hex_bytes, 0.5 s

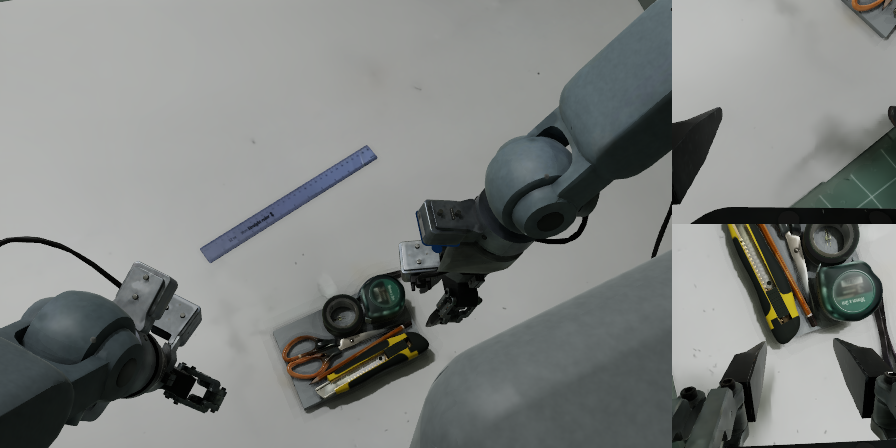R 118 993 415, -26 96 -3, -12 0 99, 46. L -180 950 306, 12 97 23, 89 0 -45, 101. Camera 1124, 0 88 47, 100 0 0

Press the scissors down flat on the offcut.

5539F56497A97FE96E3F580080080080080080000F
